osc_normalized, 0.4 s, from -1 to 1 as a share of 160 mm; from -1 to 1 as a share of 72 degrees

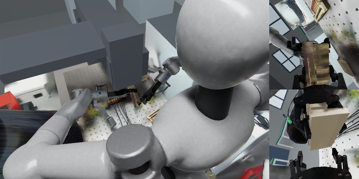R 315 -3 92, -35 91 -23, 60 3 -80, 70. L 374 26 119, -10 -95 -29, 52 20 -83, 53. Camera -132 297 816, 56 -32 -76, -49 -87 0

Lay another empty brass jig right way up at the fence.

[0.000, 0.000, 0.000, 0.000, 0.000, 0.000, -0.99, 0.194, 0.267, 0.058, 0.074, 0.126, 0.213, 0.65]
